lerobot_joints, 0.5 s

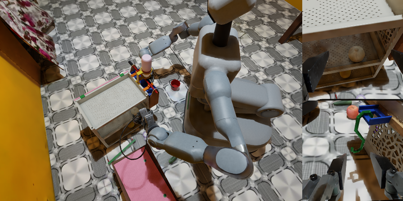R joints -26 51 -35 61 22 37 -72, 358 -79 181, -30 82 -49, 88 44 18, 36. L joints -15 13 80 -119 -57 -1 28, 365 250 398, 50 -67 -56, -80 -60 0, 87. Camera 208 707 1366, 9 -49 -87, -98 -18 0
{"right_j1.pos": -25.8, "right_j2.pos": 51.3, "right_j3.pos": -35.4, "right_j4.pos": 60.7, "right_j5.pos": 22.1, "right_j6.pos": 37.1, "right_j7.pos": -72.1, "right_grip.pos": 36, "left_j1.pos": -14.5, "left_j2.pos": 13.2, "left_j3.pos": 80.2, "left_j4.pos": -118.7, "left_j5.pos": -57.0, "left_j6.pos": -1.1, "left_j7.pos": 28.5, "left_grip.pos": 86}

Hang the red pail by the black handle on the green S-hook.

{"right_j1.pos": -25.1, "right_j2.pos": 51.0, "right_j3.pos": -36.7, "right_j4.pos": 60.6, "right_j5.pos": 22.4, "right_j6.pos": 37.4, "right_j7.pos": -71.6, "right_grip.pos": 36, "left_j1.pos": -14.5, "left_j2.pos": 13.2, "left_j3.pos": 80.2, "left_j4.pos": -118.7, "left_j5.pos": -57.0, "left_j6.pos": -1.1, "left_j7.pos": 28.5, "left_grip.pos": 87}
